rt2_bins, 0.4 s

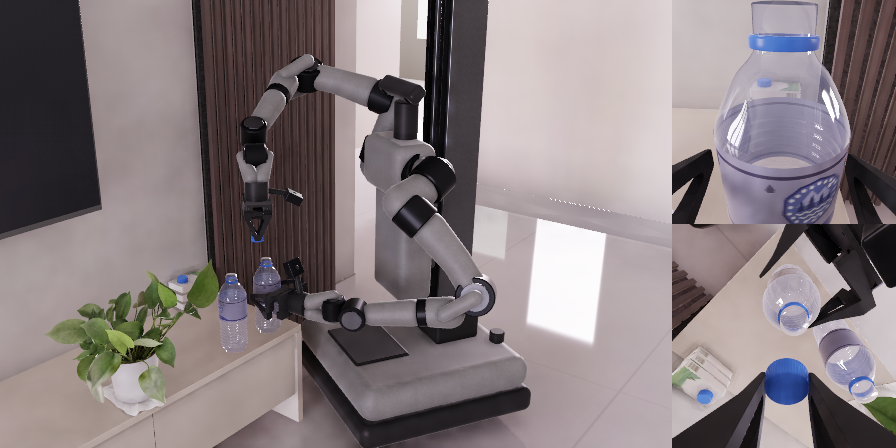R 405 -36 256, 2 2 -100, 21 98 2, 28. L 390 -24 105, 50 -87 -1, -87 -50 0, 89. Base. Camera 885 1636 913, -36 -87 -34, -93 38 0

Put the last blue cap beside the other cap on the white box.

0 144 90 125 125 123 77 206 111 162 132 128 125 127 0 128 128 128
